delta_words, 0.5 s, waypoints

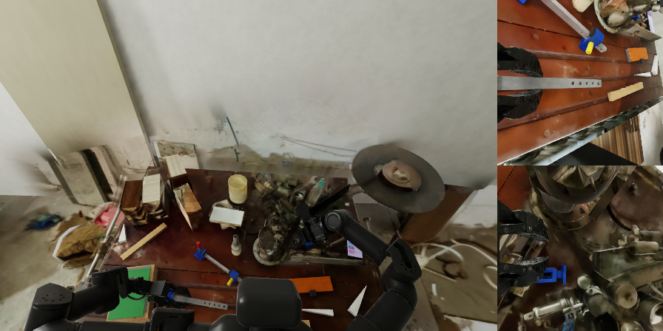R 251 1157 565, -14 96 26, 92 3 38, 26. L -242 1161 306, 68 74 -1, -15 13 -98, 20. Camera 1226, 1 74 68, 100 -1 0

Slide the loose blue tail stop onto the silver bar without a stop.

R right 30 up 12 away 6 tipnear 2 cw 1 tipright 2 open 1 L right 0 close 20
